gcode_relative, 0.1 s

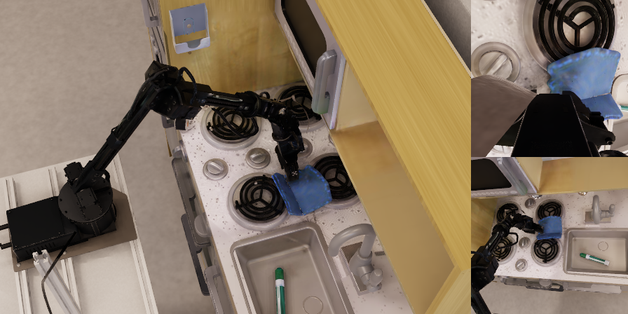R 408 3 23, 12 -30 -95, -7 -95 29, 32. Camera 66 -673 1204, 17 52 -83, 94 -33 -1

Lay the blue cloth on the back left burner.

G91 G1 X0.0 Y-0.4 Z0.6 A0.0 B-0.1 C0.2 S0.0
